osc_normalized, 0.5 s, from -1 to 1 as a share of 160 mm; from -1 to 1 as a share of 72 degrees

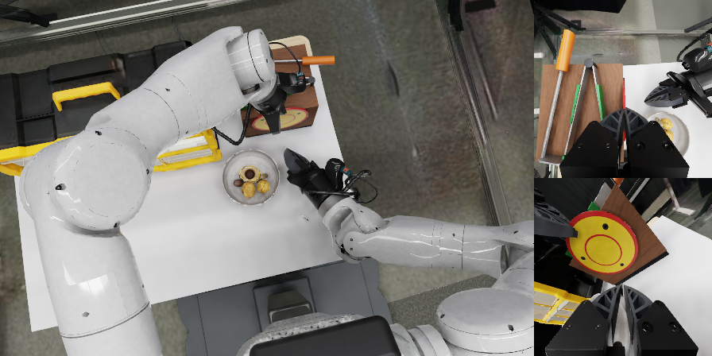R 383 -70 59, 86 36 -35, -2 -67 -74, 4. L 461 -64 163, -1 -29 -96, -100 3 0, 3. Camera 155 31 1025, 19 -4 -98, -21 -98 0

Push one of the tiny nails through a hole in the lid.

[0.204, -0.015, 0.007, 0.000, 0.000, 0.000, 1.00, 0.000, 0.000, 0.000, 0.000, 0.000, 0.000, 1.00]
